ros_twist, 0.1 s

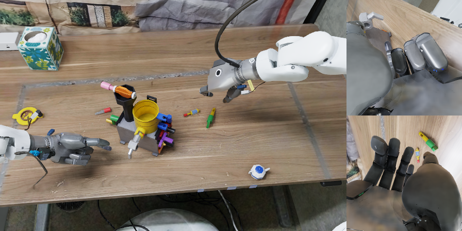R 546 -184 166, -12 6 -99, 57 82 -2, 32, tips -72 142 236, -73 187 234, -92 134 186, -105 129 163, -107 127 139. L 407 156 132, -33 -93 -16, 24 8 -97, 47, tips -76 132 220, -75 192 221, -36 153 135, -15 153 131, 1 157 123. Camera 23 -17 876, 55 -3 -84, -5 -100 0

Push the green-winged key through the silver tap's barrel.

right_twist: {linear: {x: 0.009, y: 0.028, z: -0.133}, angular: {x: 0.01, y: 0.00, z: 0.26}}
right_gripper: {position: 0.032}
right_thumb: {thumb_x: 0.000, thumb_y: 0.000, thumb_z: 0.000}
right_index: {index_x: 0.000, index_y: 0.000, index_z: 0.000}
right_middle: {middle_x: 0.000, middle_y: 0.000, middle_z: 0.000}
right_ring: {ring_x: 0.000, ring_y: 0.000, ring_z: 0.000}
right_little: {little_x: 0.000, little_y: 0.000, little_z: 0.000}
left_twist: {linear: {x: 0.015, y: 0.048, z: 0.021}, angular: {x: 0.15, y: -0.28, z: -0.34}}
left_gripper: {position: 0.050}
left_thumb: {thumb_x: 0.000, thumb_y: 0.000, thumb_z: 0.000}
left_index: {index_x: 0.000, index_y: 0.000, index_z: 0.000}
left_middle: {middle_x: 0.000, middle_y: 0.000, middle_z: 0.000}
left_ring: {ring_x: 0.000, ring_y: 0.000, ring_z: 0.000}
left_little: {little_x: 0.000, little_y: 0.000, little_z: 0.000}
